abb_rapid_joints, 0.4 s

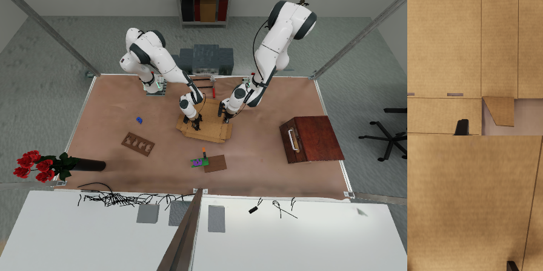R joints 57 39 -4 -114 44 166 115, 408 -15 4, 5 30 -95, -98 21 1, 88. L joints -27 9 -10 -139 -1 153 64, 403 202 116, 2 -12 -99, -98 17 -4, 0. Camera 854 35 1063, -31 -2 -95, -2 100 -1
T_ROB_R: MoveAbsJ [57.0,38.6,-3.8,-114.0,43.9,165.9,115.1], vmax, fine, tool0;
T_ROB_R: g_MoveTo 88.4;
T_ROB_L: MoveAbsJ [-26.7,9.3,-10.2,-138.8,-1.3,152.6,64.2], vmax, fine, tool0;
T_ROB_L: g_MoveTo 0.0;

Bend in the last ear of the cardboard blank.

T_ROB_R: MoveAbsJ [55.4,40.3,-2.1,-113.3,44.8,167.4,112.4], vmax, fine, tool0;
T_ROB_L: MoveAbsJ [-17.5,19.9,-11.0,-122.5,-10.4,139.4,80.5], vmax, fine, tool0;
T_ROB_L: g_MoveTo 0.4;
